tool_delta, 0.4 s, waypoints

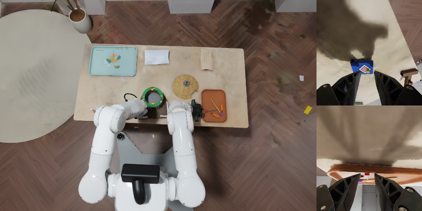R 295 1370 324, 74 66 10, -12 -1 99, 25. L -254 1357 343, -50 85 19, -65 -21 -73, 24. Camera 1398, -1 97 26, 100 1 0

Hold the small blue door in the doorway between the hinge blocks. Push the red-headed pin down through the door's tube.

R501499516500500500499 L500499516500501499499
